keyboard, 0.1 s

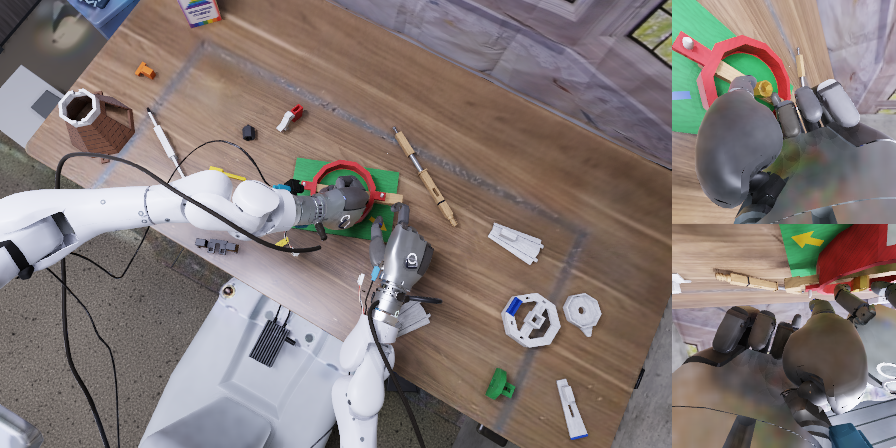R 105 853 218, -13 67 73, -78 39 -49, 23, tips -35 -150 236, -34 -181 238, -13 -152 139, 9 -147 136, 26 -157 126. L 15 887 282, 9 67 73, 99 4 -16, 33, tips -36 138 239, -36 178 238, -12 143 142, 9 141 144, 23 151 131. Camera 956, 0 97 23, 100 0 0

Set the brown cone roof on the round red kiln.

R> x1 L> a2 r8 s8 z3
